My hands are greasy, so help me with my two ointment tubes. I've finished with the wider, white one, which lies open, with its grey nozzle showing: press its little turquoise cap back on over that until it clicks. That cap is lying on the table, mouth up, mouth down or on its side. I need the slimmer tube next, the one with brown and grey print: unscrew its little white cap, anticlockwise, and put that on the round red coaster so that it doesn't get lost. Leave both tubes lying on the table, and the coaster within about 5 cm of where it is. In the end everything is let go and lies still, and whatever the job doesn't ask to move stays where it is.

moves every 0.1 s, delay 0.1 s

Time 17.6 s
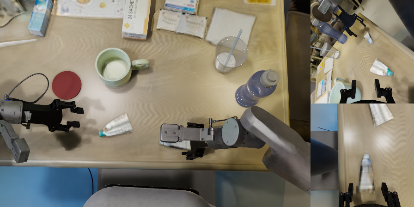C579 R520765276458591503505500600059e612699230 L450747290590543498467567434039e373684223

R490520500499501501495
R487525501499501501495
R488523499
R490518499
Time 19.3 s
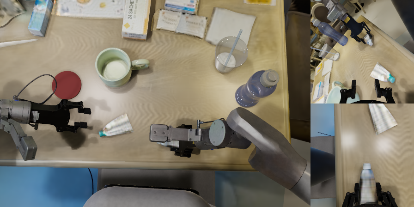C579 R511770277453588502506501600036e607706231 L456749290592539496470564430039e375689225

R464456513510500520490e494511483 L546498506493501502500e516527512
R465464516510503516490e487516484 L542483501505505498500e513521506
R466469520511506512490 L536473495515508492500
R475476515507505507490 L523479493512507493500
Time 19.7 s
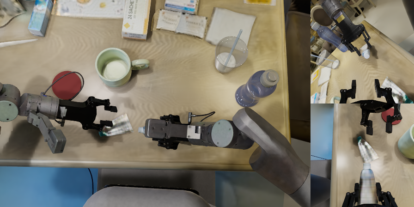C579 R498754284435575515510489599036e604709227 L473747290592537492468564430039e380699228

R484483508503503504490 L515488494507504495500
R493490505 L507495498503502497500
R497495502 L503498499
R499498501
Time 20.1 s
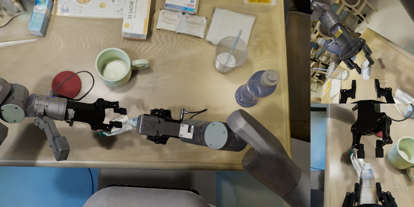C579 R493749287432570521515485598036e600712226 L478743289594532490469572438039e382701228

R499498501
R499498501
R500498501
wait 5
L505501498
L509502497
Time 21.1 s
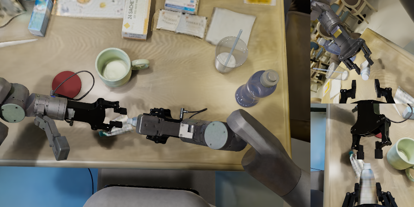C579 R493748287432570522515485598036e600712227 L479743289594532490469572438039e382702228

L513503496
L514504496
L511503497
L507502498
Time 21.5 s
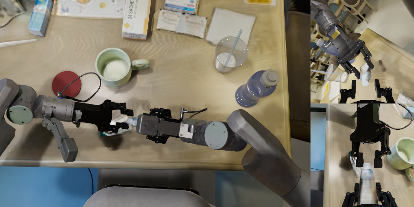C579 R493748287432570522515485598036e600712227 L483744288594532490469572438039e384704228

L504501499500499500461
L502500499500499500461
L500500499500500500473
L500500500500500500485
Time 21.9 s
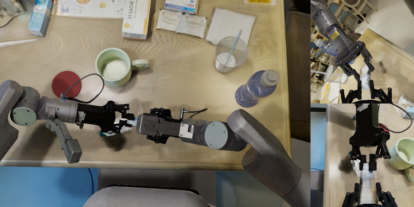C579 R493748287432570522515485598036e600712227 L484745287594532491469572438016e384705228

L500500500500500500485
L500500500500500500485
L500500500494498501490
L500500500488496501490
L499499500475491503490
L499499500464488504490
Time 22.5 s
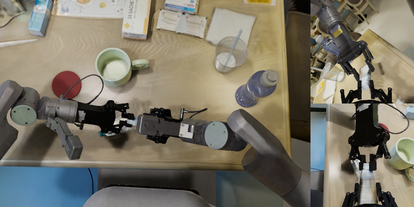C579 R493748287432570522515484598036e600712227 L484745287594532491472562426016e384704228

L499500500461487505490
L500500500460486505490
L499499500459486505490e499499499
L499499501459486505490e501501499
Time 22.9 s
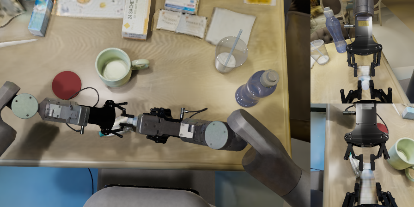C579 R493748287432570522515484598036e600712227 L484745287594533491488507401016e382701229

L499499502459485504490
L499499502459485504490
L499499502459485505490
L498499502459486505490
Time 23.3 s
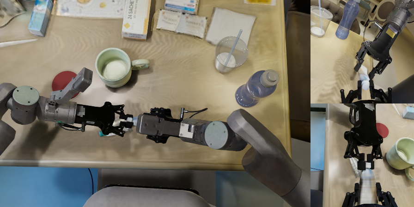C579 R493748287432570522515484598036e600712227 L484745287594532490510446417016e382701229

L497498502465488504490
L496498503472489503490
L484497506487495504490e498497498
L473496509499500505490
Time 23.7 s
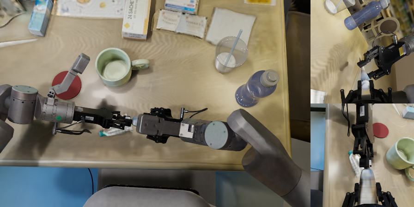C579 R493748287432570522515485598036e600712227 L482744287594533490525415453016e383702229

L465506519506506515490
L462517526510510523490
R502506500499501498490 L461518532514512525490
R505513499497502496490 L460520532515513525490
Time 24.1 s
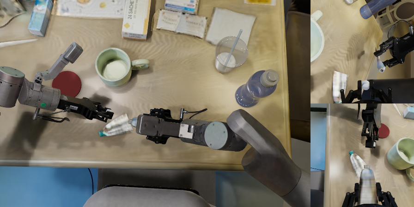C579 R493749287432571521515485598036e600712227 L468749294582555484538428443016e381696235

R511530497493500491490 L459519533516513525490
R516542497491499487490 L459519532516513524490
R517547499491498484490 L460517530515513524490e501478524
R515546499491497482490 L461517529514513525490e502480522
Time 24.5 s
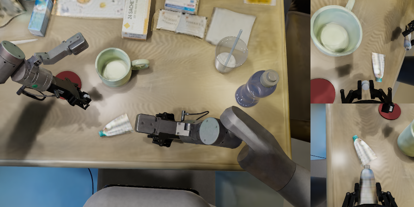C579 R498762284443581513513494599036e599712231 L450758306553584487546459421016e381690246

R509533501494498487490 L462514530514513527490
R503521503497500494490 L468511527512512526490
R502513502e493505500 L480506520508509520490
R501509502 L489503514504506515490
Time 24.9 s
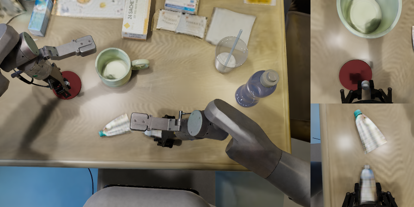C579 R501775284456590505510500599036e596713238 L435764317516599498541491409016e383684254

R499504500500500500519 L495501507502503508490e505491512
R500502500500500499519 L500499502e501492505
R500501501500500499516 L498499501
R500500501500500500505
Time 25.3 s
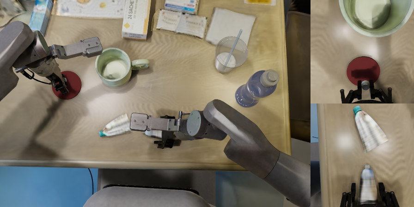C579 R501776284457590504510500599051e595714237 L433765319506600500538497408016e384681258

hold
hold
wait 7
R502494500 L500505500
R504489500 L500511500
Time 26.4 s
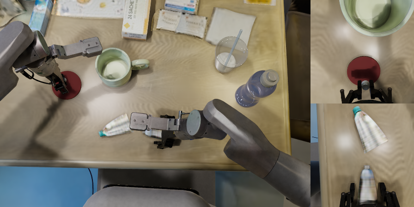C579 R501776284457590504511500599053e595713237 L432765320506600500538498408016e385682258

R508473500 L501518499
R512461500 L501522499
R512454502502500500513 L501520499
R511454502502500500513 L501517498
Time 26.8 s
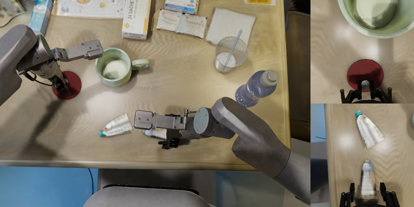C579 R505765283457590504511501599055e599710238 L432772320506600500538498408016e386684258

R507466502501499500512 L502511499e502500503
R504478503501499500506 L502508499e502498503
R502489501 L500503501500501500517
R500495501 L500501501500500500517
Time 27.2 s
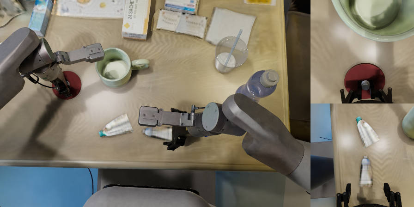C579 R508754283457590504510501599069e603705241 L432776319506600500538498408016e386685259

L500500500500500500514
hold
hold
hold
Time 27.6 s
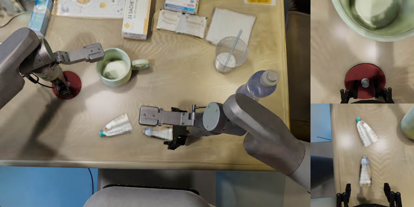C579 R508753284457590504510500599069e603705242 L432776320506600500538498408031e386684259

hold
L501493500
L501487500
L499473501500500500524
L498463501500500500524
L499468503501500500530
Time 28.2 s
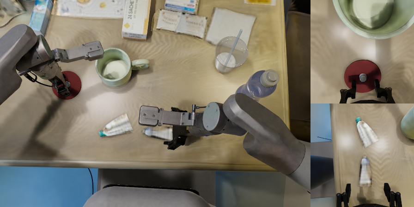C579 R508753284457590504510500599069e603705242 L433769319507600499538496408045e385682259

L499478502501500500518
L499490500500500500511
L499496501
hold
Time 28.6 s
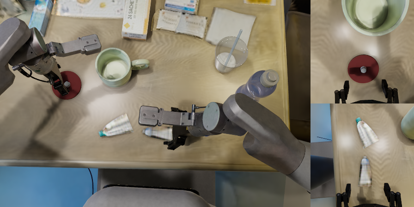C579 R508753284457590504510500599069e603705242 L433761320507600500538497407069e384678259

hold
hold
hold
hold
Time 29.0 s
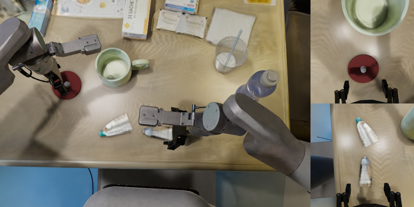C579 R508753284457590504510500599069e603705242 L433761320507600500538497407069e384678259

hold
hold
hold
hold
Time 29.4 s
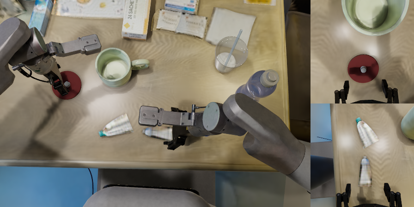C579 R508753284457590504510500599069e603705242 L433761320507600500538497407069e384678259

hold
hold
hold
hold
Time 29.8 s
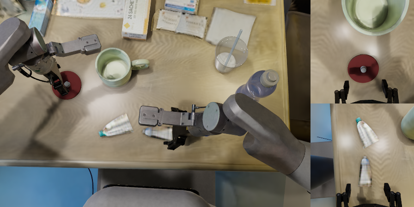C579 R508753284457590504510500599069e603705242 L433761320507600500538497407069e384678259

done
